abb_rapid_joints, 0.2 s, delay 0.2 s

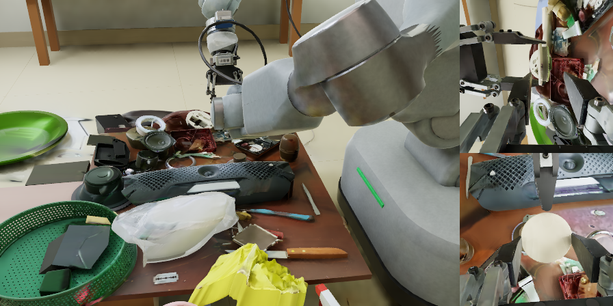R joints -121 -31 47 106 54 8 -34, 351 -197 135, 0 60 -80, 100 0 0, 52. L joints -11 -55 85 -101 31 -12 -3, 352 -155 144, 0 -89 -45, 0 45 -89, 33. Camera 465 834 613, -10 -86 -49, -99 12 0
T_ROB_R: MoveAbsJ [-121.5,-30.9,47.3,106.1,53.7,8.5,-34.5], vmax, fine, tool0;
T_ROB_R: g_MoveTo 52.1;
T_ROB_L: MoveAbsJ [-11.1,-55.0,85.0,-100.7,30.5,-12.3,-3.2], vmax, fine, tool0;
T_ROB_L: g_MoveTo 33.4;

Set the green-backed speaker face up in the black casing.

T_ROB_R: MoveAbsJ [-113.2,-25.7,39.7,114.6,51.5,-3.8,-29.5], vmax, fine, tool0;
T_ROB_R: g_MoveTo 38.2;
T_ROB_L: MoveAbsJ [-11.3,-53.9,83.6,-102.5,16.6,-8.4,5.0], vmax, fine, tool0;
T_ROB_L: g_MoveTo 34.4;
